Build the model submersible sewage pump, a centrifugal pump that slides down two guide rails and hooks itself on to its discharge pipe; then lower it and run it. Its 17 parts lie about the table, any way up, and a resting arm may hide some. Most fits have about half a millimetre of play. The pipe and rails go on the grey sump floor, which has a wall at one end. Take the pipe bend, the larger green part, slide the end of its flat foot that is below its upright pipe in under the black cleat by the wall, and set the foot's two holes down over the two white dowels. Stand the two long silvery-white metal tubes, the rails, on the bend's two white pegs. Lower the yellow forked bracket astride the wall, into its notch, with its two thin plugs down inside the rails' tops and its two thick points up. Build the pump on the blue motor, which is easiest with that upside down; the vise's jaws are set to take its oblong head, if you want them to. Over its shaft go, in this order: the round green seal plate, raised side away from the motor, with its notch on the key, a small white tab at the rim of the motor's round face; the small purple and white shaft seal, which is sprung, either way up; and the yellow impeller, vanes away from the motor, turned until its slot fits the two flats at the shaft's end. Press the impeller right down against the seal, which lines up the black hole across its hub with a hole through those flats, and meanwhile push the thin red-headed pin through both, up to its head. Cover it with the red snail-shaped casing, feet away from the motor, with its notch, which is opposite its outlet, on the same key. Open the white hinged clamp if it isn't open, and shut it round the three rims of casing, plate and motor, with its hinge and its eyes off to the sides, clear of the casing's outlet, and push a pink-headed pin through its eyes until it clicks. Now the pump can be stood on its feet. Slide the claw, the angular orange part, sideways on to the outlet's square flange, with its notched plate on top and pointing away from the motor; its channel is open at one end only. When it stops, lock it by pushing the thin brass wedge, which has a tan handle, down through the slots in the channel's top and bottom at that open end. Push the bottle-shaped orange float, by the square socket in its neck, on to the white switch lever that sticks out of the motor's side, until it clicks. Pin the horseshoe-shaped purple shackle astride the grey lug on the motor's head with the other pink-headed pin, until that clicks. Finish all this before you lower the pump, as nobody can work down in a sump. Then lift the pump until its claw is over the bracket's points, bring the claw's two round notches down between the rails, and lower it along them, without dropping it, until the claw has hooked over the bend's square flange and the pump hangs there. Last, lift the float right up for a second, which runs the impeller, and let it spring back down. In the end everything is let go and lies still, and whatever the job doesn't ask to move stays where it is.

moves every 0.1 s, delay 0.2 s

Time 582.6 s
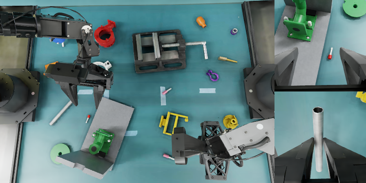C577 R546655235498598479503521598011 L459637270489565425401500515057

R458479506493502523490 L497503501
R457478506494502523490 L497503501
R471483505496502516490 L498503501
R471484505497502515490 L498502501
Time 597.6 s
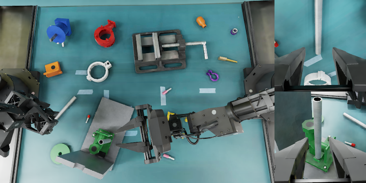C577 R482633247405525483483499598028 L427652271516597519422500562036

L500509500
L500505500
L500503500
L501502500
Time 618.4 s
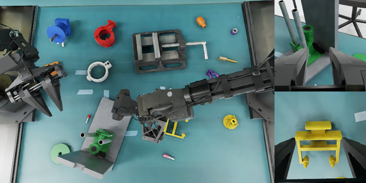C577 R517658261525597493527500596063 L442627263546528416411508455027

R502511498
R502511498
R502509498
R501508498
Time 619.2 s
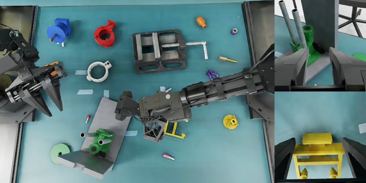C577 R517665261525597493528500596063 L442627263546528416411508455027

R500502497
R501501498
R501501497
R500500497
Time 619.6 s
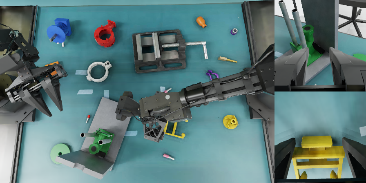C577 R518667262525597493528500596063 L442627263546528416411508455027

R500500497
R500500498
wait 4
R501500499499500500464
R501500499499500500464
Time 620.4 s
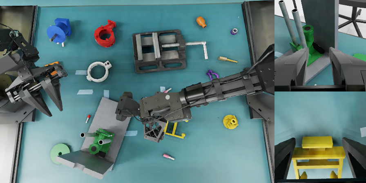C577 R518667261525597493527500596063 L442627263546528416411508455027

R500500500500501500477
R500499501500501500489
R500499501500500500489
R500499501500500500489
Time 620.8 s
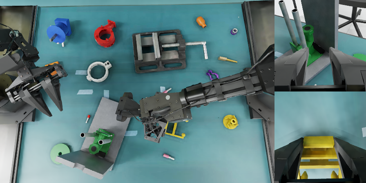C577 R518667261525597492527501596040 L442627263546528416411508455027

R500499501
R499499500
R500500501
hold
R497485502502500502490 L502492510497499502500
R494471502505498503490 L504484520495499503500
R486461503510496508490 L514481529490498506500
R479458503514494512490 L522483531487497508500
R482469501510494511490 L518489522490498506500
R480470502511494511490 L521489522490498505500
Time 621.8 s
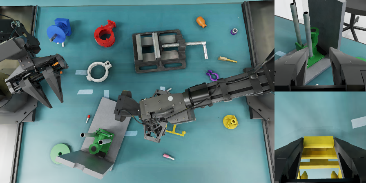C577 R517660263522598501525493597040 L444622270546523414412499452027

R477468505514494512490 L525487526487498507500
R480471503511495510490 L521489522490498505500
R479469502511494511490 L522489523490497505500
R476467505514494513490 L525488525488497507500
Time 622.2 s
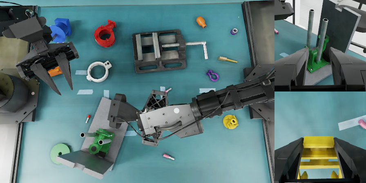C577 R511652265512598517519481596040 L451619277547515413414484451027

R479470503511495512490 L520489521490498505500
R479469503512494512490 L522488521490498504500
R476465505514494513490 L526487524487497506500
R479470504511496511490 L522489520490498504500
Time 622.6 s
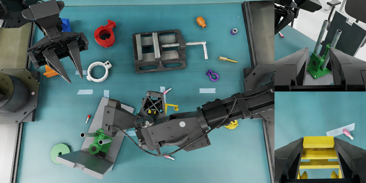C577 R506646266500595531515469594040 L458616285548507413418470452027

R478468504512495512490 L522488519490498504500
R475464506515494514490 L526486521489498506500
R472459506517492516490 L526487511492498504500
R471457505518492516490 L523489498497499500500
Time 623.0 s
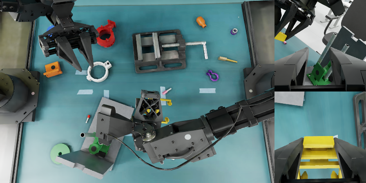C577 R499638268488589545513457589040 L466614292551498414423456455027

R470457506518492516490 L514492492
R470457507519492516490 L508494493
R470460507519492516490 L504495497
R470461507519492516490 L503495498
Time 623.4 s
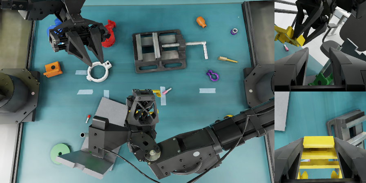C577 R492627271472576559512442581040 L472612293553494415425451456027

R470462506519492515490 L502495499
R471463505518492515490 L502494499
R479473503512495511490 L502496498
R481476502510495510490 L501496498
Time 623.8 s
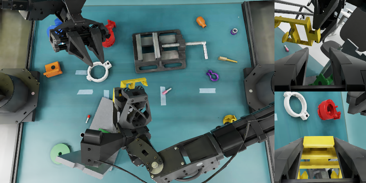C577 R483616274456556570515428567040 L472612293553494415425451456027

R482477503510495510490 L500497499
R482478504510496510490 L500497500
R484481504509497508490 L499497499
R489486502506498506490 L499498499
